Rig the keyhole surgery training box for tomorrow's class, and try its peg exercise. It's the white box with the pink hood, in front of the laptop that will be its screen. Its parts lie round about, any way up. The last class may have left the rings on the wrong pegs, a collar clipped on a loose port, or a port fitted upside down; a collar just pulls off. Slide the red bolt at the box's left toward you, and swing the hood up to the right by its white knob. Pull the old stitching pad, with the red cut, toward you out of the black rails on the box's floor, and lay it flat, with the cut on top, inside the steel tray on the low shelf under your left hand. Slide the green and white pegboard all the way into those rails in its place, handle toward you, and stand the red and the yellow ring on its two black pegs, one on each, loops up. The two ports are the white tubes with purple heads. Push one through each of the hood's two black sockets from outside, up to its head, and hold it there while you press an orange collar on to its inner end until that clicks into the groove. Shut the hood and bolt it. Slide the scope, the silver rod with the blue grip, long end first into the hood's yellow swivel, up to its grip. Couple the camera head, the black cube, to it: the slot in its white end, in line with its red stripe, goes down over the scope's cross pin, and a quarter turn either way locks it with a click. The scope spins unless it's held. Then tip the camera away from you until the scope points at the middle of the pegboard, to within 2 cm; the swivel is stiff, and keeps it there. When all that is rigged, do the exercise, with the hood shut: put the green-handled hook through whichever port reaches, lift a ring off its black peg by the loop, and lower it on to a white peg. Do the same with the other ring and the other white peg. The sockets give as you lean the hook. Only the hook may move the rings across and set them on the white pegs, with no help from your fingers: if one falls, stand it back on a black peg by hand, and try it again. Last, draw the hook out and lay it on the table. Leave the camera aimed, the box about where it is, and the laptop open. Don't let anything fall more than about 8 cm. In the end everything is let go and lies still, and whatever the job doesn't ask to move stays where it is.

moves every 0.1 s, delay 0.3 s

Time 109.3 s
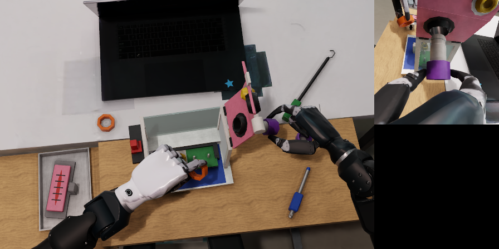C569 R546746344409541506496479598033e602742260 L506750323572564526555424534040e416752263

L507486515485498488490
L506486515485498488490
L506486516485498488490
L507487516485497488490
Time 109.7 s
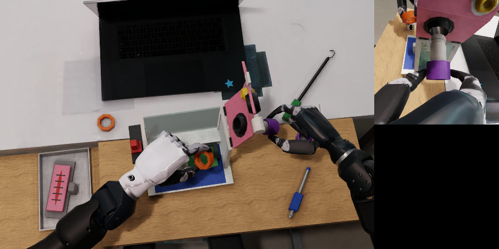C569 R546746344409541506496479598033e602742260 L509745327583554513541425551040e420752266

L507487515485497488490
L508487513484498488490
L507487514484498488490
L508488514485498488490
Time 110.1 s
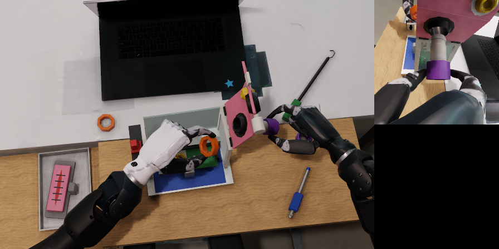C569 R546746344409541506496479598033e602742260 L512740332591541505527432568040e426753268

L507490513488499490490
L506492510490499492490
L506495508493499495490
L507497506495499496490
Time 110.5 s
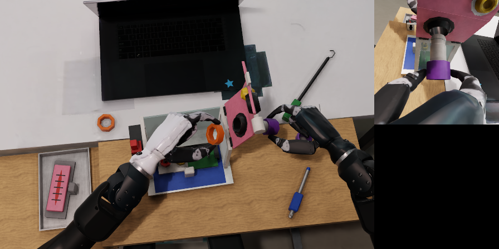C569 R546746344409541506496479598033e602742260 L515736337597526499516444581040e432754270

L507499505495499497490
L506499506495499497490
L506499506496499497490
L505499506496499497490
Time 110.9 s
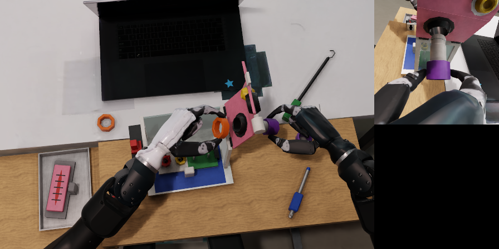C569 R546746344409541506496479598033e602742260 L518734339598519497512451586040e437754271

L503500504497499498490
L500500503
L499500502
L499500502
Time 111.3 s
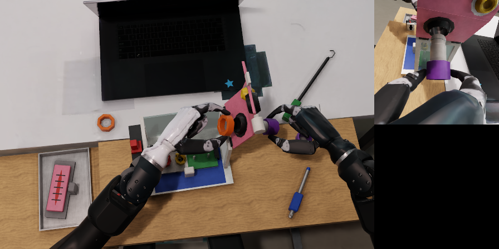C569 R546746344409541506496479598033e602742260 L520734340599515497510454588040e440754271

L499500502
L499500502
hold
hold
hold
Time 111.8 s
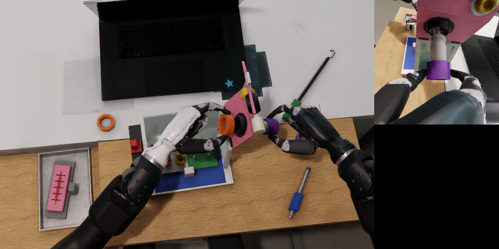C569 R546746344409541506496479598033e602742260 L520734341599514497509455589040e440754271

hold
R499499499500501498490 L505502498500500501490
R498498497500501496490 L511503495501499502490
R494497497500500497490 L511503496
R493497498 L508501497
R491498498 L503502500
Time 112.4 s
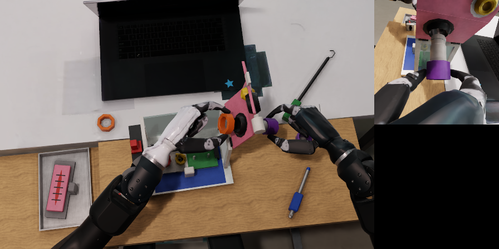C569 R545745344409542506497479598033e602742260 L521735341599515499508456589040e441754271

R491497499 L502502501
R490497499
R487496499
R486495499
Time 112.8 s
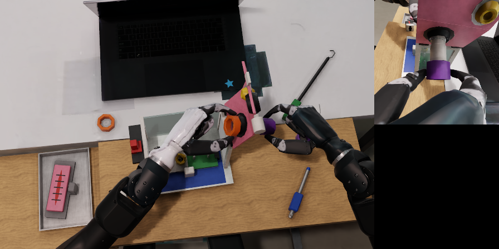C569 R543743344410544507497479598033e602742260 L523735341599515499508455589040e443755271

R487496500
R489497500
R491498500 L501500500
R492497499
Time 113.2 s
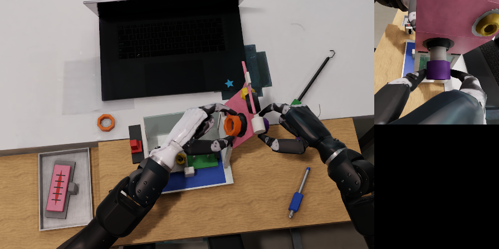C569 R539742343410544507497479598033e601743261 L524735341599516499508455589040e443755271

R492497499 L502501499
R493497500 L502501499
R493497500 L503502499
R493498500 L504502499
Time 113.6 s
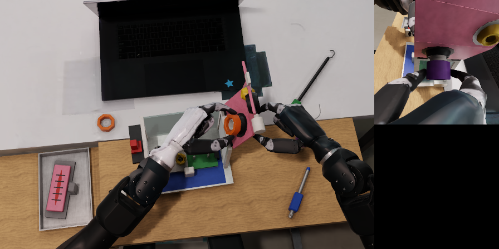C569 R536741343410544507497479598033e600743262 L523735341599516499508455589040e443754272

R495499500 L503501499
R497499500 L502501499
R497499500 L502501499
R497499500 L502501499
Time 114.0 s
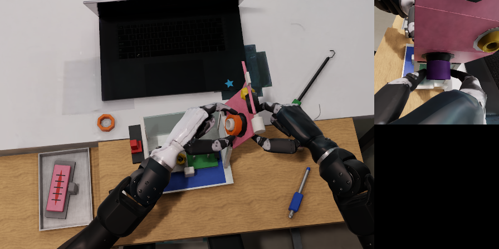C569 R535740343410544506497479598033e599743263 L524735341599515499508455589040e443755272

R497499500 L502501499
R497499500 L502501499
R497500500 L502501499
R497499500
R498499500
R498499500
R497499500
R498499500
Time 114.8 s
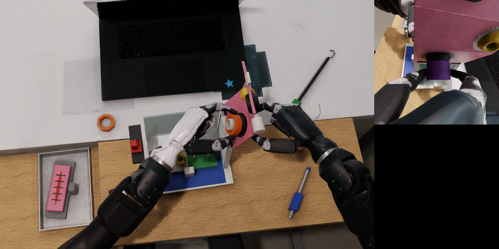C569 R535740343411544507497479598033e599743263 L524735341599515500507454589040e444755272

R498499500
R498499500
R498499500
R498499500501500500520 L501501499500500501520
R498499500501500500520 L501501499500500501520
R498499500500499500516 L501500499500501500515
R500502500499500500505 L497499503500499500505
R502502500 L495498504
R502502499 L496498503
R502502500 L497499502
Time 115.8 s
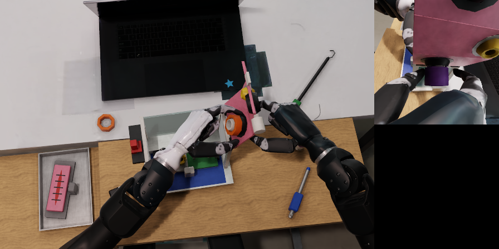C569 R534739343410544507497478597043e598743263 L526736340599516498510455589049e444755272

R509493499 L488494500
R516484497 L479489497
R525490499499501497500 L468490499499499504500
R531501501498501494500 L463494501497498508500
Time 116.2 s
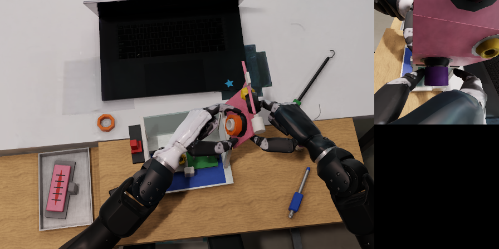C569 R534739343410544507497478598043e599743263 L525735340599516498509455589049e443754272

R526505501497501495500 L468495503498498507500
R526511503497502494506 L469496504499498508505
R527518503496502493506 L467499505497497511505
R527521504495502492500 L465499506497497512500
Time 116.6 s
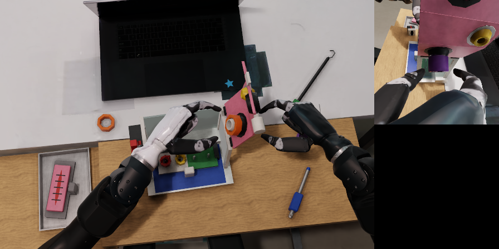C569 R542737343412547506496481598043e604739262 L513732340597523500510458590050e434752272

R528524504495502492500 L464497507498497512500
R528524504495502492500 L463497507498497512500
R527523504495502492500 L465498506498497512500
R527523504495502491500 L465498507498497512500
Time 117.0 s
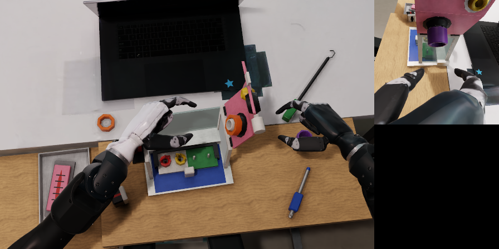C569 R552743344416555505497487599046e608736261 L501732342593537502513463592052e423746274

R528523504495502491500 L461500508498497516500
R527521504495502492500 L462498509498497515500e464442507
R520523504496501493500 L462498509498497514500
R513525504497501494500 L463499508498497514500
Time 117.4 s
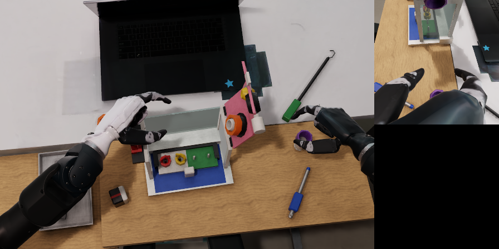C569 R562754345423564503499494600046e610734261 L488732344586550503514470594052e408732277

R509525503497501496500 L465501508498496513500e482461499
R503514502 L467509510498496513500
R499504501 L469516511497497513500
R498499501 L473519510496497512500
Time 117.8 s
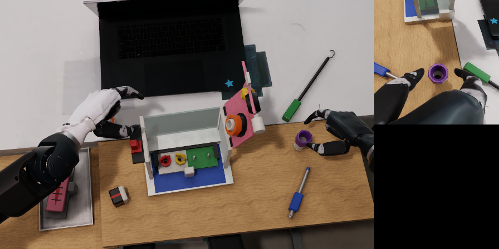C569 R570763347430571501501500600046e611732261 L474733347575565504516476596052e398714278

L480523510497497512500e502483506
L485529510497497513500e507485510
L488529509497498513500
L490529510497498512500
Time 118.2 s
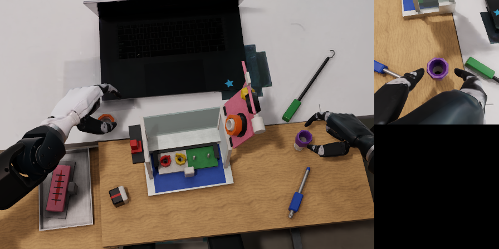C569 R571766347430572500502502600046e610733262 L463739351563578504515483597052e395706278

L490532510497497513500
L491532510497497512500e518488517
L491531510496498513500
L491529511497498513500
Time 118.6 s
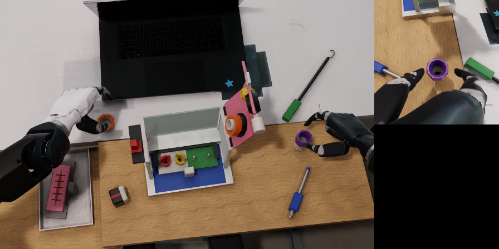C569 R571766347430572500502501600046e610733262 L457751355549587503513490599052e399702282

L493527509497498511500
L496519505498499507500
L499516503499499505500
L499516502499499504500e514497509
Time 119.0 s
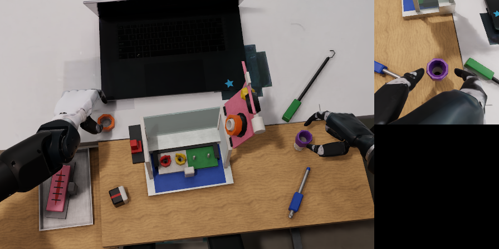C569 R571766347430572500502501600046e610733262 L452763359533594500510496599052e406700288

L500517501498499504500e514497509
L500512502499500504500
L502509502
L501509501499500502500
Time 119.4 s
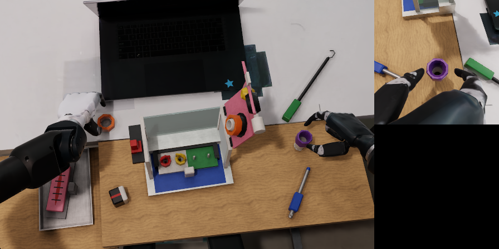C569 R571766347430572500502501600046e610733262 L451770360526596499507499600052e411700291

L501510500e511496506
L501511499499500502500e512494507
L500509500500501503500
L502504502
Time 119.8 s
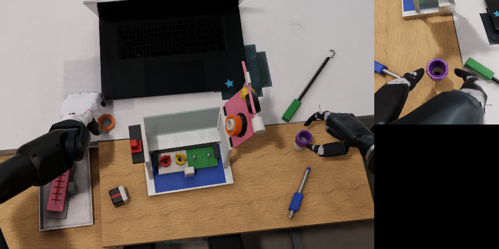C569 R571766347430572500502501600046e610733262 L451773361523597499507500600052e414700293

L502503500
L502502499e505496503
L502502499e505495503
hold
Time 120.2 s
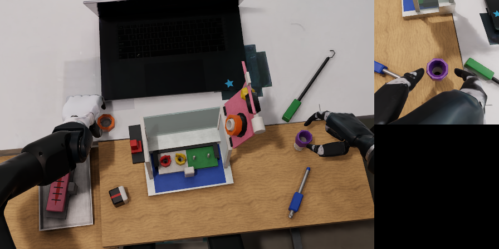C569 R571766347430572500502501600046e610733262 L450776361521598498507500600052e417700294

L502499501
hold
hold
hold
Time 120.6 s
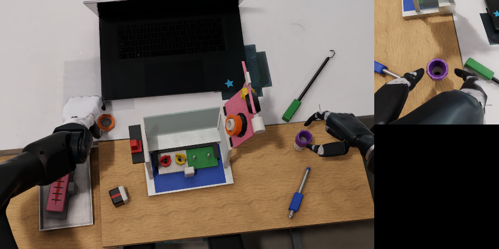C569 R571766347430572500502501600046e610733262 L450777361521598498507500600052e418699295

hold
hold
hold
R499504500 L502504500
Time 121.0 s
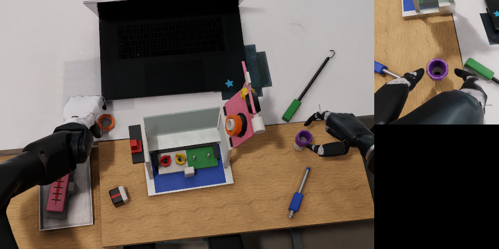C569 R571766347430572500502501600046e610733262 L450777361521598498507500600052e418699295

R499508499 L502506501
R498510498 L503507500
R499508498 L501507499e509497504
R499508498 L501508499e511496505
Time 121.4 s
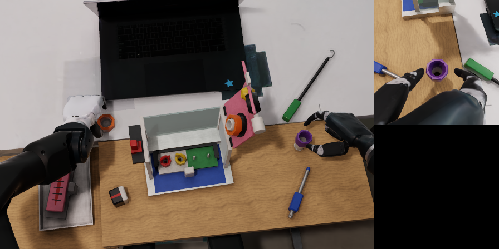C569 R570766347431572500501501600046e610733262 L451777361521598499507500600052e418699295

R500509499 L500507500
R499510499 L501505502
R499509499 L501506500
R500506499500500500460 L500504500500501501460
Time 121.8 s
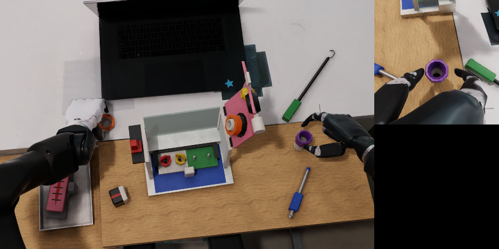C569 R570768347431572501501500600046e609734262 L451780361521598498507501600052e421699296

R500503499500500500460 L499504498499501501460e504498502
R501502499499500500472 L499503499499500500465e504498502
R501502498499500500472 L499502499500500501465
R501502499499500500472 L499502498500500501465
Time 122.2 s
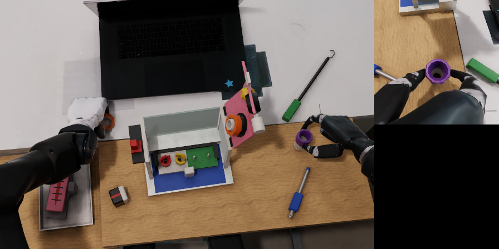C569 R569770347430572501501500600033e608735262 L452781362521598498508500600039e423699297

R501502499 L499503498
R501502499 L499502498
L499502499
L499502499
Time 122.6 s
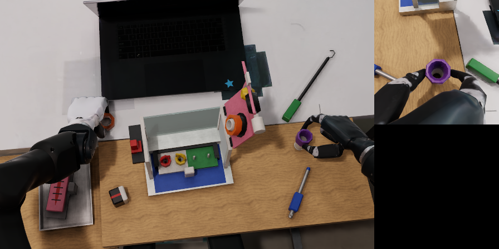C569 R569770347430572501501500600033e608735262 L452781362521598499508499600039e423698297

L499502499
L499501499
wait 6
R499485500500500504490 L501484498500500496490
R498469499500499508490 L502468497501500492490
R495459501501499514490 L506456497503500486490
R497457504501499518490 L510448501506500481490
R495459504501499520490 L512448499506500479490
R493460504501499520490 L512450497506500479490e474479485
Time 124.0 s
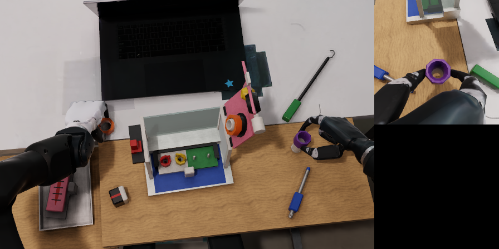C569 R567766345424565497499504600033e609735262 L452777358526596496508502600039e419695296

R491461504501499520490 L512450497506500479490
R490461503502498520490 L512450497506500480490
R490461502502498521490 L511450497506500480490
R490461502501498521490 L512450496506500479490
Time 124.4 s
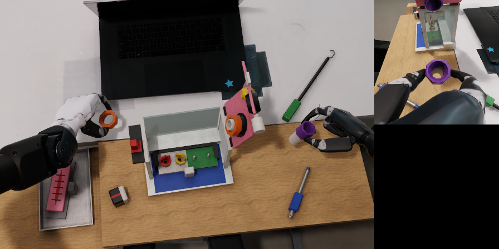C569 R566752345410542495497506600033e609734262 L457761356551586501507495600039e409688291

R490462503501498520490 L512450496506499479490
R490462503500499520490 L512451495506499479490
R490461502500499521490 L516454494506500479490e484505487
R489462500501498521490 L519458494506500480490e488510490
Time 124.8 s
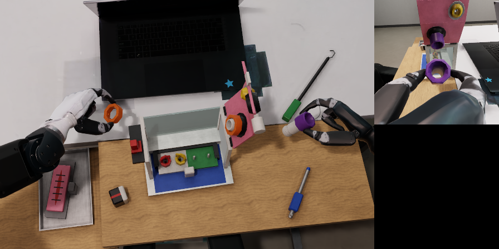C569 R562739345401515492493505600033e606735264 L461745353572569504504489599039e401684285

R489463500501498520490 L526465494506500480490
R490465500500498519490 L530472494505500480490
R493474500501499513490 L523482495503501486490
R493474500501499513490 L527487495503501487490
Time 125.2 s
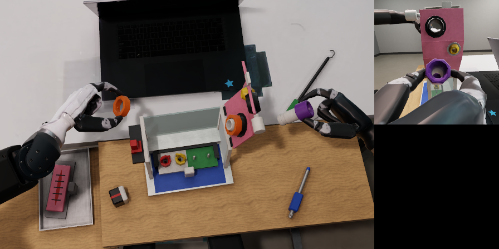C569 R559725346401486490490505599033e603738265 L468730350588548509500483598039e396686281

R492467500500499517490 L532485497505500483490
R492473500501499513490 L529488495503501486490e508528506
R487480499501499511490 L529491494503501487490e510534505
R484480498501500513490 L531488496504500483490
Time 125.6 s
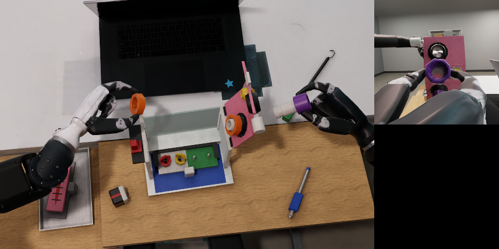C569 R556716345407466489486504599033e598741266 L477724348595529511495479598039e398692283

R485484497501500510490 L526491496503501486490
R493491498501500505490 L528490496503501486490
R500494500 L531486497505499483490e523541504
R503494500 L527488496504501487490e519540500
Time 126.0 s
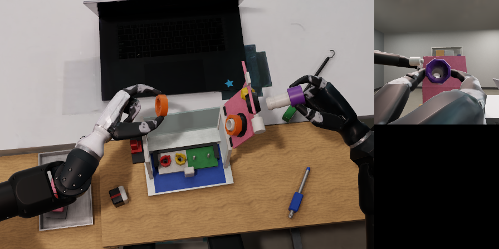C569 R550708345413452487485501599033e593744267 L489722345599511510492478597039e403704285

R502494500 L526492496502500486490
R502494501 L528489498503499483490
R501496500 L525490497503500486490
R501497500 L525490496503500487490e529538495
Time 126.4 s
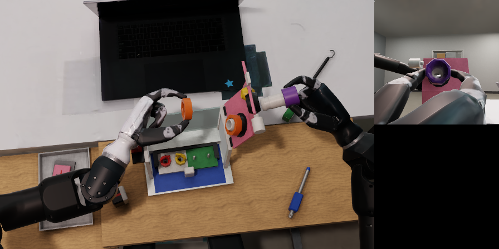C569 R549708345415450487484501599033e591745267 L500720343599493509489476596039e411716287

R501498500 L522488499503499486490e532542491
L522491499501499485490
L514494499501499491490
L510492501502499493490
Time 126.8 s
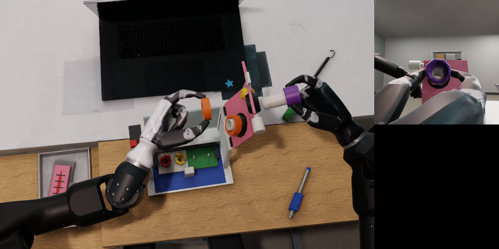C569 R549707345415449487485501599033e591745267 L510717342597476509485474595039e421728287

L509489503503499494490e520520492
L510490502502499494490e521522490
L506493503500498494490
L505495503501498496490
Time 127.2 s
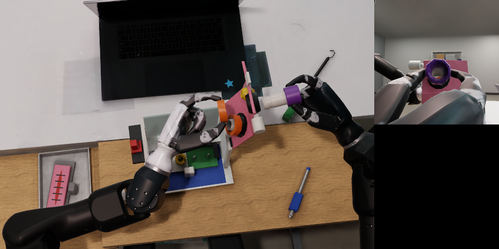C569 R549707345415449487485500599033e591745267 L517717340594466508483475595039e430737285

L504493503502499496490e514511494
L504492502502499496490e515513492
L503494503500498496490
L502494503501498497490
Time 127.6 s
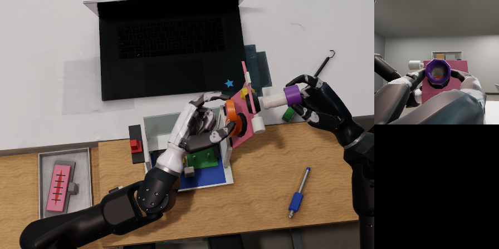C569 R549707345415449487485500599033e591745267 L521716340592461508482475595039e436742282

L500494503502499498490
L498494504e504503498
L496493504e503503498
L496494503
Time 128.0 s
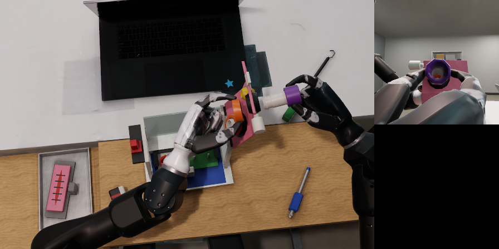C569 R549707345415449487485501599033e591745267 L524715340591459508481476595039e440746280

L496495503
L497495503
L497495502
L498497501
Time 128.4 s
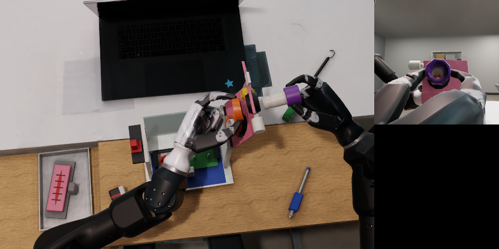C569 R549707345415449487485501599033e591745267 L523715340590458508481476595039e441747280

L499498500
hold
hold
hold
